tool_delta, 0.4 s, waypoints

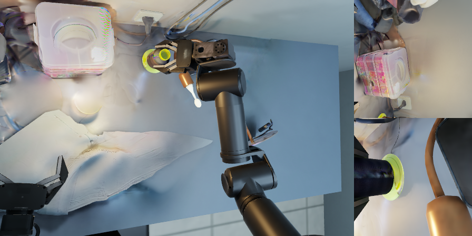R 308 790 208, -62 78 6, -8 1 -100, 55. L -30 635 -45, 13 27 95, 99 3 -14, 107. Camera 852, 42 91 3, 91 -42 0

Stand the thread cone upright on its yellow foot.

R504499506499497505459
